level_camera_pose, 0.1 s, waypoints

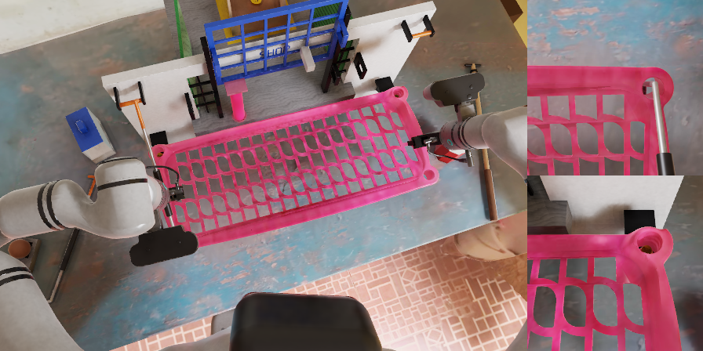R 350 850 341, -8 95 31, 97 0 26, 16. L -193 776 189, -9 97 21, -97 -4 -24, 13. Camera 992, 0 96 29, 100 0 0
R587713335492595531597500526016 L452694297491597521403496476013

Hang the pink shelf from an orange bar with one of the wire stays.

R587712336493595530597499526000 L449695301491599514405495470000
